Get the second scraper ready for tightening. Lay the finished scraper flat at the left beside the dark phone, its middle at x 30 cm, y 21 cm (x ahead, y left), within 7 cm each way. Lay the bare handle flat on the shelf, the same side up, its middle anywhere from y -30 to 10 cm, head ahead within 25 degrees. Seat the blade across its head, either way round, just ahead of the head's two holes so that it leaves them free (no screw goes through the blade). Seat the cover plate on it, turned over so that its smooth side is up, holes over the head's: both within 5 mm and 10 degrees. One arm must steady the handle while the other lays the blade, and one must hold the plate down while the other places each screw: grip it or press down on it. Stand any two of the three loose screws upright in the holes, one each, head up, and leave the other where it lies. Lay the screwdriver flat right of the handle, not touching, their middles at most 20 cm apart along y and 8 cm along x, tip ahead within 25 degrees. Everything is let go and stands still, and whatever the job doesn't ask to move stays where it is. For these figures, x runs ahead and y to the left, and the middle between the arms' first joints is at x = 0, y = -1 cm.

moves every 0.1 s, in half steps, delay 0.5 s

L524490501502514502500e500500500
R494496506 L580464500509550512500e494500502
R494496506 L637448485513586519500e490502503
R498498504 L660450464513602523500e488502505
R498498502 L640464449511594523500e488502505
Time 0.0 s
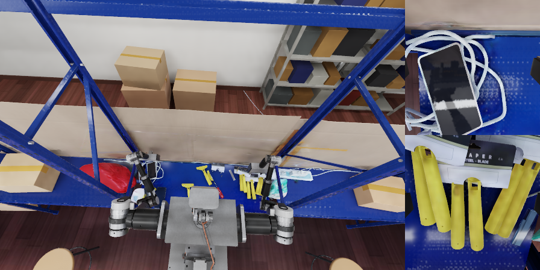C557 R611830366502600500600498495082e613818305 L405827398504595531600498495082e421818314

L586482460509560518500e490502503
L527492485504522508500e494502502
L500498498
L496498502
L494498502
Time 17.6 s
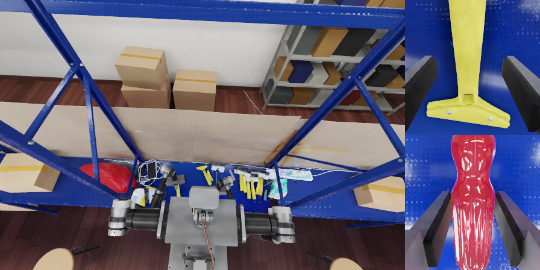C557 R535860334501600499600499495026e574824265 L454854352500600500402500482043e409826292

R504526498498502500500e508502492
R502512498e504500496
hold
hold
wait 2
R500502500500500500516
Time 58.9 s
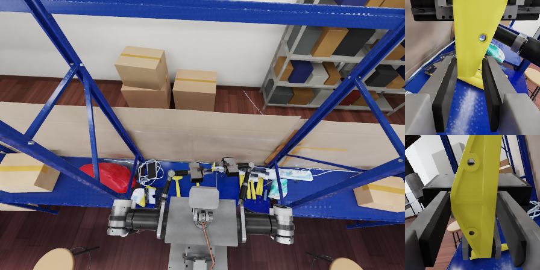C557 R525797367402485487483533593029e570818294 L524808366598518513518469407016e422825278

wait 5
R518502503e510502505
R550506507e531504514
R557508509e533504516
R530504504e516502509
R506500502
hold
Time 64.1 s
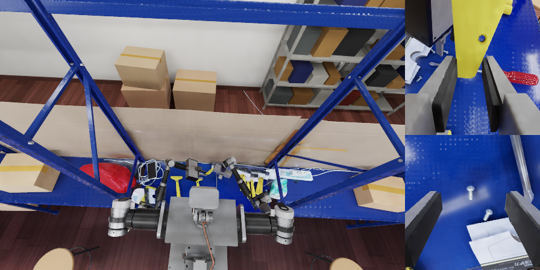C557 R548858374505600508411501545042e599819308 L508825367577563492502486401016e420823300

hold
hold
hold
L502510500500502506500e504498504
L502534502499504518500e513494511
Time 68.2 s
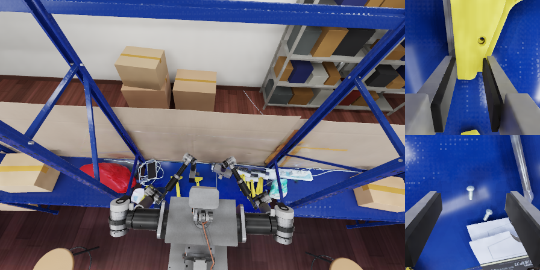C557 R548858374505600508411501545042e599819308 L484862371493600493492493401017e428816318

hold
hold
L502500500
L504498500
L504498500
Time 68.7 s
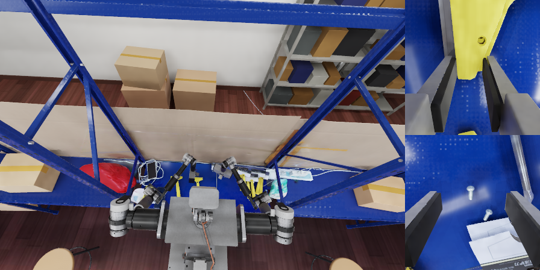C557 R548858374505600508411501545042e599819308 L484862370493600493492493401017e426816319

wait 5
L498500498500502500500
L498500498500504500500
hold
hold
hold
hold
R502506500500500500495
R502512498500498500495
R502512498500498500492
R502510498500500500492
R502510500500500500492
R500510500500500500492
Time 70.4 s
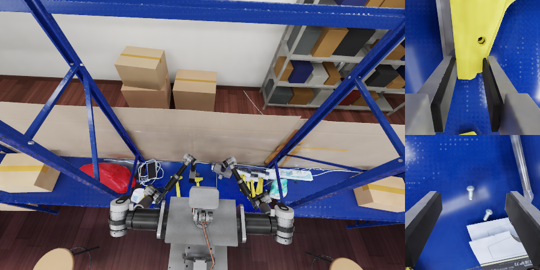C557 R548858374505600508411501545039e600819308 L484862370493600493491493401017e426816319

R500506498500500500492
R502506498500500500492
R502506500500500500495
R500506498
R500506498
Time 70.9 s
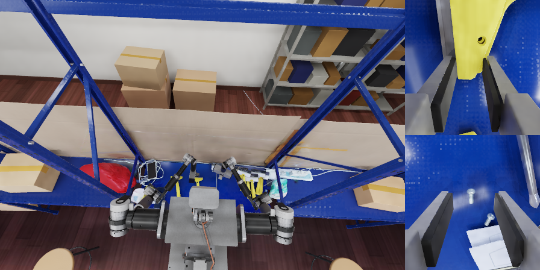C557 R549861374505600509411501545025e600819307 L484862370493600493491493401017e426816319

R502506500
R502506500
R500506498
R500504498
R500504500
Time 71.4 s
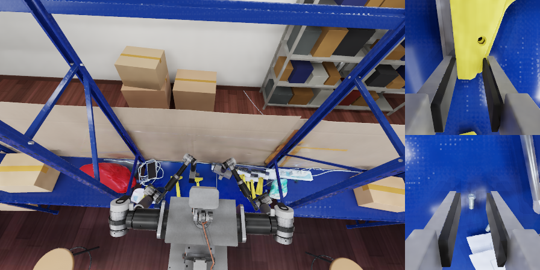C557 R549862374505600509410501545017e601820306 L484862370493600493491493401017e426816319

R502506500
R502506500500498500500
R500504498
R500504498
R502504500
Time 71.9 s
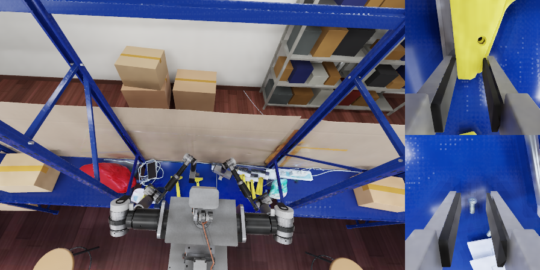C557 R549863374505600509410501545017e601820306 L484862370493600493491493401017e426816319

hold
hold
hold
hold
R498502500
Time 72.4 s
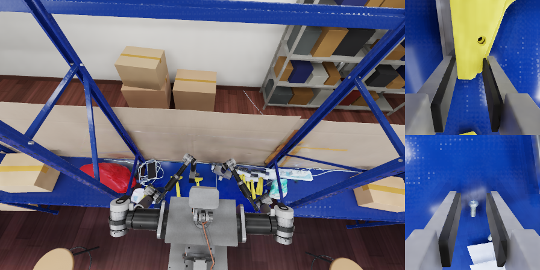C557 R549865374505599509410501544017e601820305 L484862370493600493491493401017e426816319

R498504498500504500500
R498504498
R496504500500504500500
R498504500
hold
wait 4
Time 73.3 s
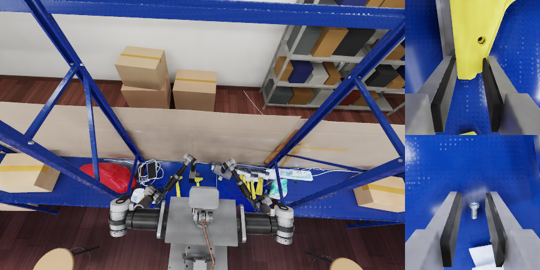C557 R549865374505599509411501546015e601820305 L484862370493600493491493401017e426816319

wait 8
R498502498500502500495
R498500498500502500495
hold
hold
hold
hold
R500500500500500500495
R500500500500500500495
R500502500500500500495
R500500500500500500495
R500500500500500500495
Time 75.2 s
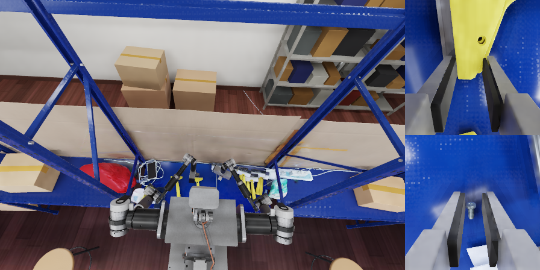C557 R548865374505599509412500547008e600820305 L484862370493600493491493401017e426816319

R500488500500500500508
R500476500
R498478502
R498476502
R498472502
R498474504
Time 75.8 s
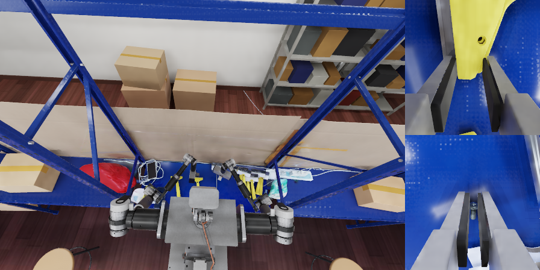C557 R549864373506600508412501547005e600820306 L484862370493600493491493401017e426816319

R498486502
hold
hold
hold
R490496499500506504500e498500498
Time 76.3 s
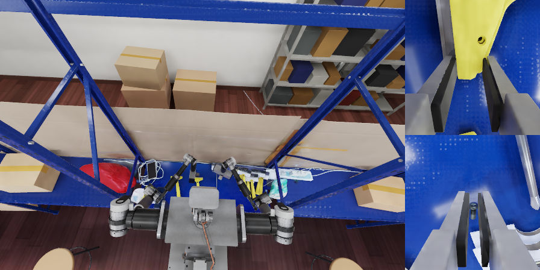C557 R549858373506599508412501547005e599820307 L484862370493600493491493401017e426816319

R465486488497520520500e494502492
R441474479492532534500e489504487
R433466477486538539500e485504487
R441462481486534535500e487504487
R463472488491522522500e493504490
R488490495497508510500e500502494
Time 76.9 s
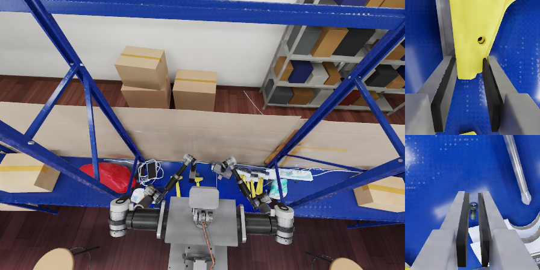C557 R545856372499600507416495553005e599819307 L484862370493600493491493401017e426816319

hold
hold
hold
hold
R492502498498504504500e500502496
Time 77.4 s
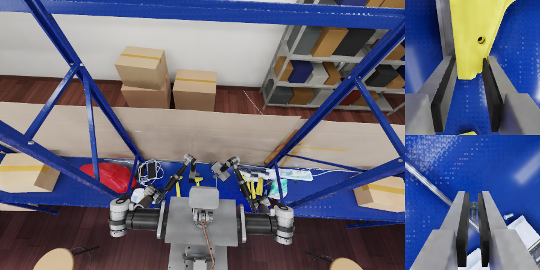C557 R532849368475597501435482573005e596820304 L484862370493600493491493401017e426816319

R474510493493518516500e501508480
R453514488484534531500e502514462
R443516483474544541500e501516448
R443510487466552548500e501518440
R450504493462556546500e503516438
R462498500464554542500e503512444
R478496503470542534500e502508452
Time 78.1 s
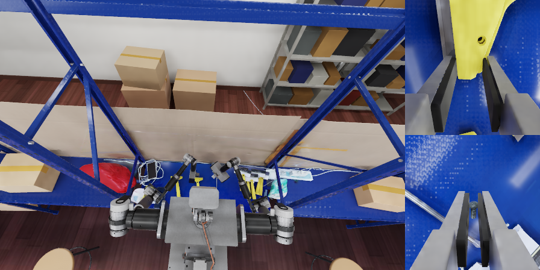C557 R524851366458591500453479586005e597822298 L484862370493600493491493401017e426816319

R492500502481524519500e501504472
R498502500492510506500e501502490
hold
hold
hold
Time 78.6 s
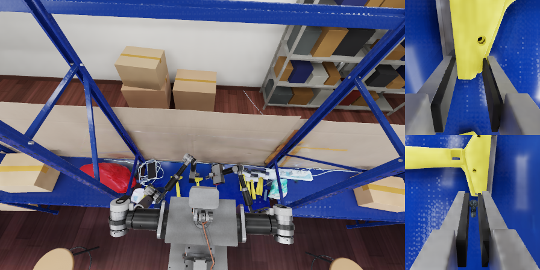C557 R513851366428569502502499600005e597825286 L484862370493600493491493401017e426816319

hold
R502498498500498504500e506500500
R512492495501494514500e520500493
R526486493501492524500e535502488
R538480496504492530500e543500484
R542480502505496528500e539500484
R530488504503500518500e525500489
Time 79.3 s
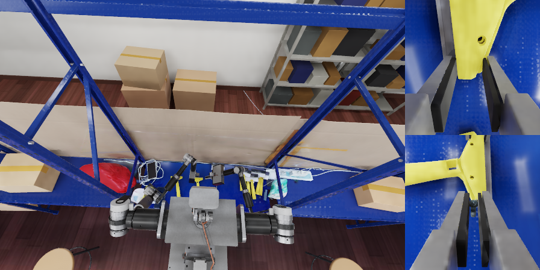C557 R513850366425567503504501600005e599826283 L484862370493600493491493401017e426816319

R512496501e510500497
hold
hold
hold
hold
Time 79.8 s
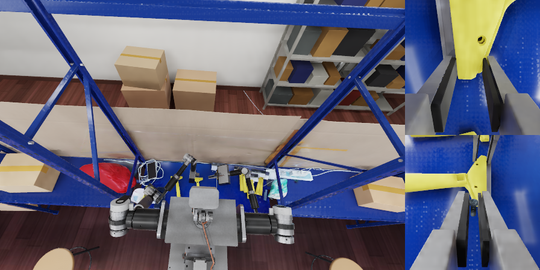C557 R521845366412547500499498600005e605826281 L484862370493600493491493401017e426816319

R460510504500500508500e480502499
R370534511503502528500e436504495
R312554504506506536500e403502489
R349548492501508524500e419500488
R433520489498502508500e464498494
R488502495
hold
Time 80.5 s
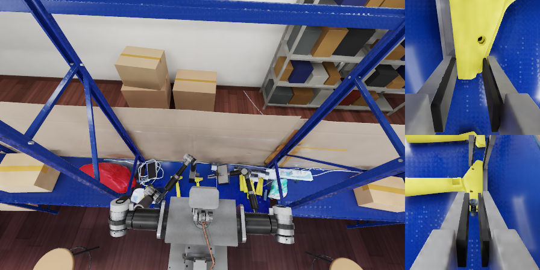C557 R509849368407538503501495600005e602826280 L484862370493600493491493401017e426816319

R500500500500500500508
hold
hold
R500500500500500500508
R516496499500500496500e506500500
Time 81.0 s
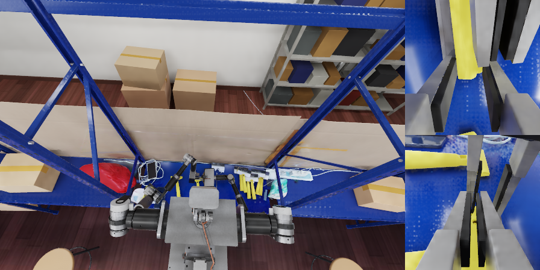C557 R489855366404528505504495600003e590826278 L484862370493600493491493401017e426816319

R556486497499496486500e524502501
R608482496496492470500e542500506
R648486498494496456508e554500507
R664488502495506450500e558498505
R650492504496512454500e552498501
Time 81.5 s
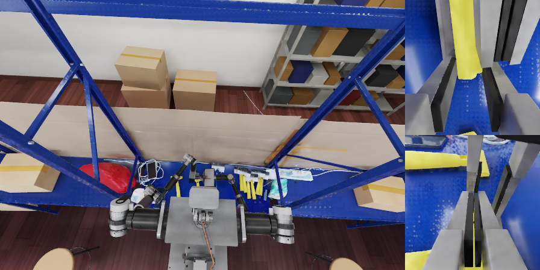C557 R490854366405529505504495600000e593826279 L484862370493600493491493401017e426816319

R600494505496510470500e532498504
R538496502499504490500e512498503
R506500500
hold
hold
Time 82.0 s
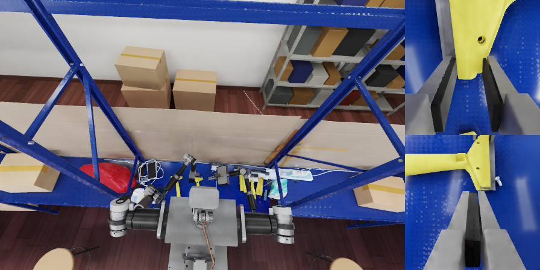C557 R530851365424565503504501600000e603826279 L484862370493600493491493401017e426816319

hold
R460502504e476500509
R384502508e431500522
R368496505e421498522
R432492499e461498512
R486496499
hold
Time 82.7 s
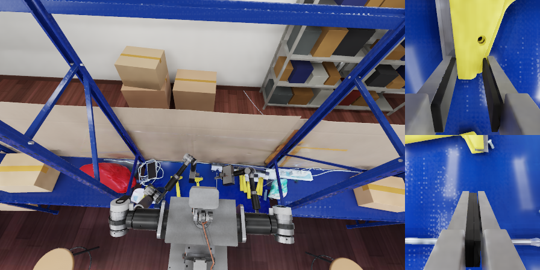C557 R530852365426567504505501600000e603826280 L484862370493600493491493401017e426816319

hold
hold
R500500500498500498500e498500504
R500500500496504498500e498500504
R498500502494506498500e498500502
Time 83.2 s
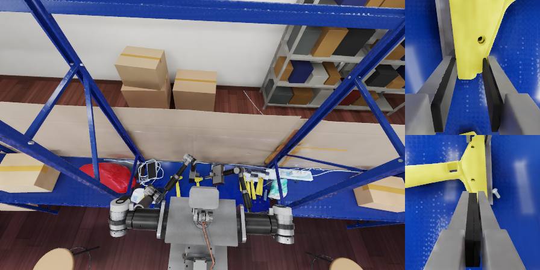C557 R513851366426567503505501600000e594826283 L484862370493600493491493401017e426816319

R498502502490508499500e496498506
R498502500486510499500e496500504
R498502500484512497500e494498506
R496500502484516497500e494498506
R496500502480518497500e492498506
R496502502478518497500e491498510
R494502504476522495500e491498510
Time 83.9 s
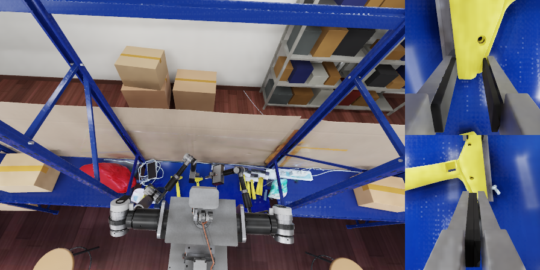C557 R513851366427569503513510599000e594826284 L484862370493600493491493401017e426816319

R496502502474524495500e491498510
R494500502474524495500e491498510
R494502504474526493500e491496512
R494500504472528495500e489496511
R496500502470532496500e489496511
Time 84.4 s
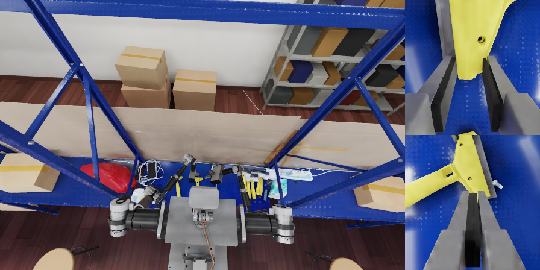C557 R512852367430571502531528591000e592825286 L484862370493600493491493401017e426816319

R496502504470532494500e489496513
R496502504470532494500e489496515
R494500504470534492500e489496515
R494500504472536491500e487496515
R494498506472536493500e487496513
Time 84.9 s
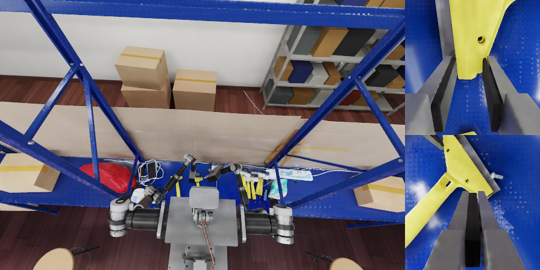C557 R511852368434575501555548568000e589824289 L484862370493600493491493401017e426816319

R496500504470536494500e487494515
R496498506472536493500e487494515
R496498506474536491500e487494513
R498498504474538491500e487494513
R496496504474538493500e489496511
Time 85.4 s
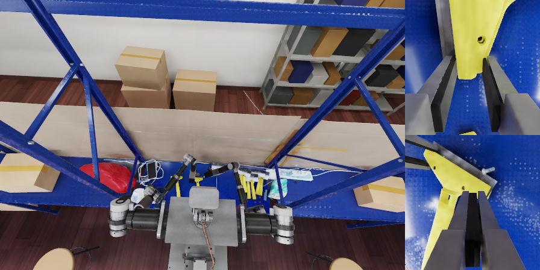C557 R510853369440580500578558524000e586823292 L484862370493600493491493401017e426816319

R498498504476536493500e489494513
R498498506478536493500e489494513
R498496506478536493500e489494513
R498496504480534493500e489494513
R498498504482532493500e491494510
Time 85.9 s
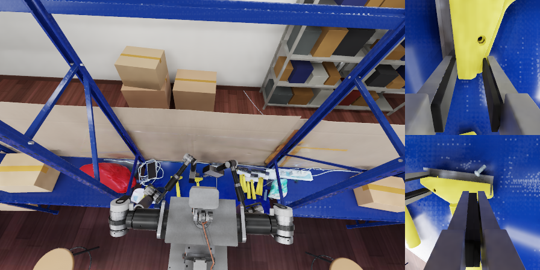C557 R509852371446584499582553479000e583822295 L484862370493600493491493401017e426816319

R498498504482530493500e491494510
R498496504484528495500e491494510
R498496504486528495500e492496506
R498498502488526495500e492496506
R498496502490522497500e492496506
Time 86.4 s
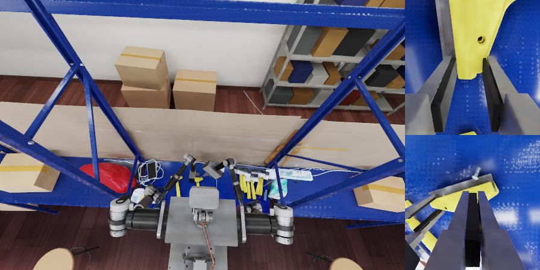C557 R509852372451587500573541445000e580821298 L484862370493600493491493401017e426816319

R500496502490518497500e494496506
R500498502492514496500e494496506
R500498502494512498500e496498504
R500498502496510498500e496498502
R500500502498506498500e496498502
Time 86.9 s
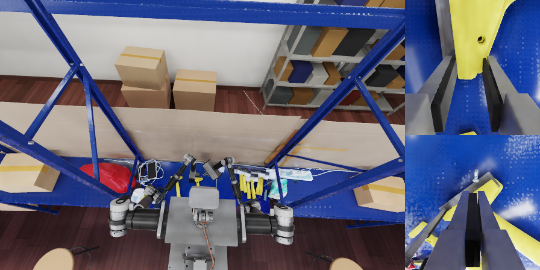C557 R509852373455589500557529423000e578820300 L484862370493600493491493401017e426816319

Re498498502
hold
hold
hold
hold
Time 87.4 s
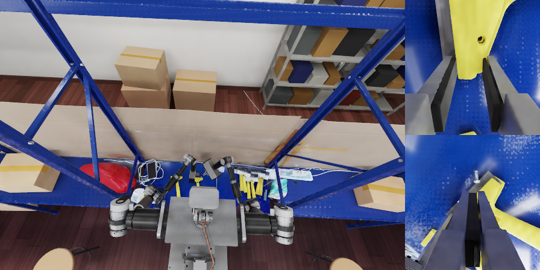C557 R509851374457590500550524417000e577819301 L484862370493600493491493401017e426816319

R498500500498504500500e498498502
R494504502494514498500e494498504
R490508503488526495500e488496507
R486508505484534493500e484494507
R484510507484540493500e482492507
R482512507484544493500e482494505
R484510505484542495500e482494505
R486508505486538495500e484494505
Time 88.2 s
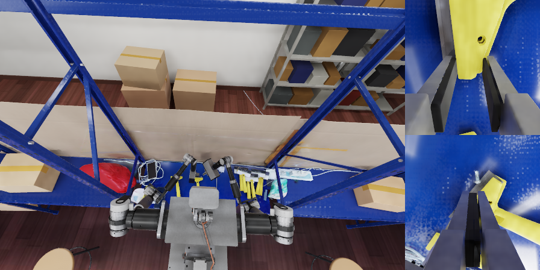C557 R508852374459591500540518410000e576819301 L484862370493600493491493401017e426816319

R488506505490530495500e488494505
R492502502496516498500e494498502
R498502500498506500500e498500500
hold
hold
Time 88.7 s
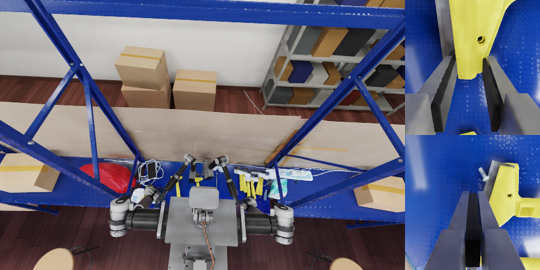C557 R504855376465594501502501400000e572817303 L484862370493600493491493401017e426816319

hold
hold
R496504498
R492510498
R492510498
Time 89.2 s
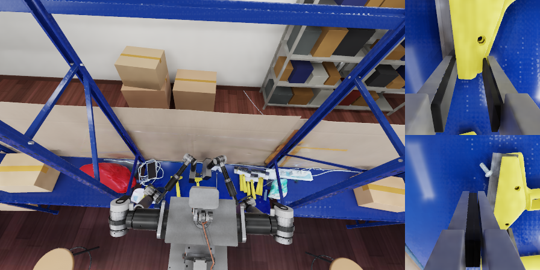C557 R503856376466594501495500400000e571816303 L484862370493600493491493401017e426816319

R494510498e521500517
R494508500e525500521
R500508502500500496500
R498508500
R496506500
R496506500e517500513
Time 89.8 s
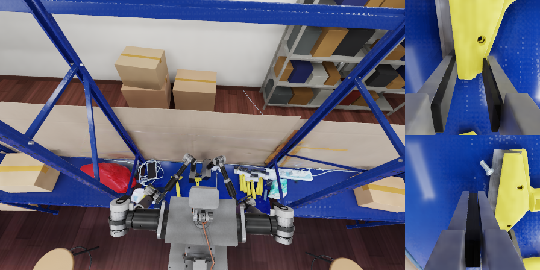C557 R501857375466594501495499400000e571816303 L484862370493600493491493401017e426816319

R496506498e521500517
R502506502
R500504500
R498504500
R498504500
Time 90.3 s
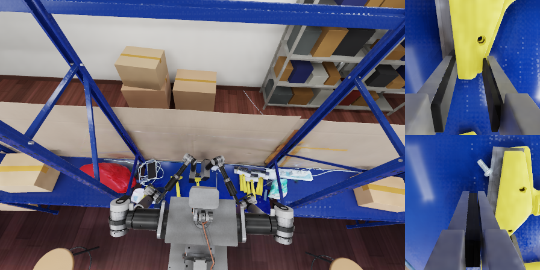C557 R500859376467594501495499400000e574816306 L484862370493600493491493401017e426816319

R500504500e519500511
R500504500e523500513
R504506502
R502504500500500502500
R500504498
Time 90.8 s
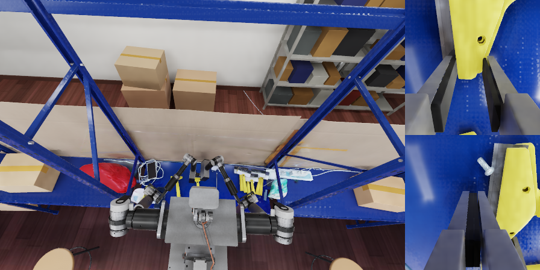C557 R500861376467594501495499400000e576816308 L484862370493600493491493401017e426816319

R500506498
R500506500e514500509
Re517498511
R504502502
hold
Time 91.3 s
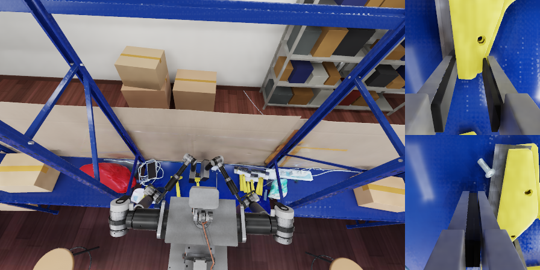C557 R500862376467594501495499400000e579817309 L484862370493600493491493401017e426816319

hold
hold
hold
R502504500
R502504498
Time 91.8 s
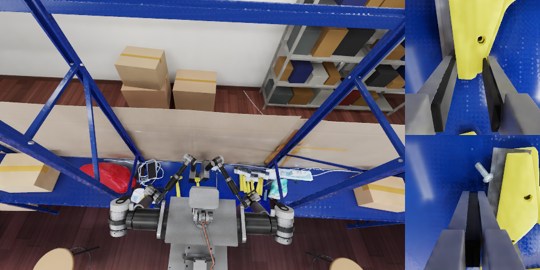C557 R500863376466594501494499400000e581817309 L484862370493600493491493401017e426816319

R502504498
R502504500
R502504500e512500507
Re512498507
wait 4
R504498502
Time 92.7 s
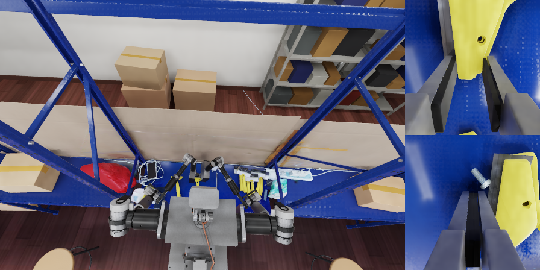C557 R501864375466594501495499400000e582817310 L484862370493600493491493401017e426816319

R506498502
R512500501500500498500
R518500499500500494500
R520500499
R520500501502502496500
R520502501502502494500
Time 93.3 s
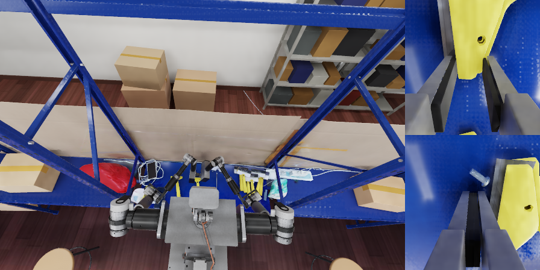C557 R501864375467594501495499400000e583817310 L484862370493600493491493401017e426816319

R520500499500500492500e513496513
R520500499500500492500e513494515
R520500501500500492500
R520500499500500492500
R516500501500500494500
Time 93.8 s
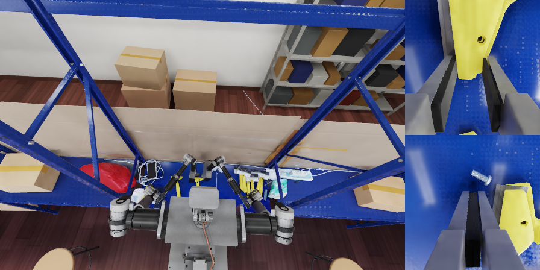C557 R507864375472596501494500400000e585817311 L484862370493600493491493401017e426816319

R510500501
R510500499500500496500
R514500497
R512500499500498496500
R512502499
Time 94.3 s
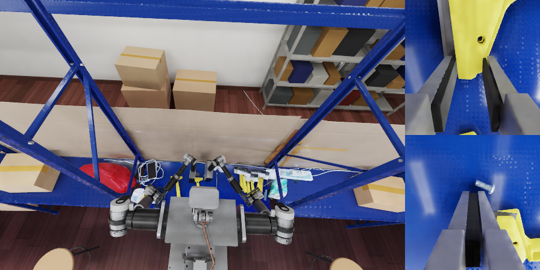C557 R512864375478598501494499400000e587816313 L484862370493600493491493401017e426816319

R510500499500500498500
R510500499500500496500
R508500500
R506500500
R506500500500500498500
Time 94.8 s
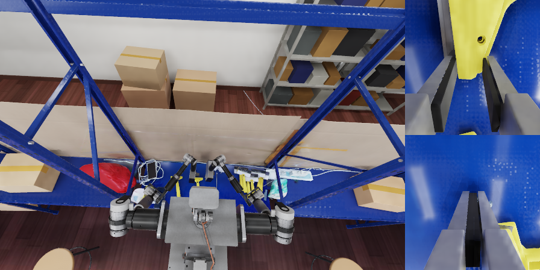C557 R515864375481598500494499400000e588816314 L484862370493600493491493401017e426816319

R506500500
R504500500500500498500
R506500500
R504500500
R504500498500500498500
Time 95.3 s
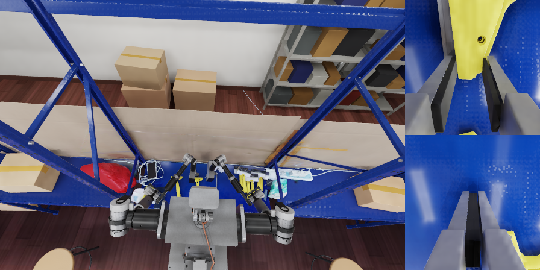C557 R517864374483599500494499400000e589816314 L484862370493600493491493401017e426816319

R506500498
R504500500
R504500500500500498500
R504500500
R504500500
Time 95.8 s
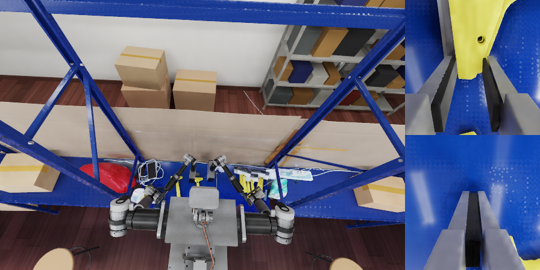C557 R518864374485599500494499400000e589816314 L484862370493600493491493401017e426816319

R506500500500500498500
R506502500
hold
hold
hold
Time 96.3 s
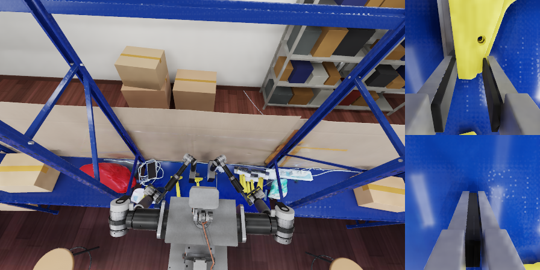C557 R519864374486599500494499400000e590816314 L484862370493600493491493401017e426816319

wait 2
R494490498500488498520
R488480497500476496520
R490482501500480496500
R490492503500486498500
R490498501500486500500
R492500500502486500500
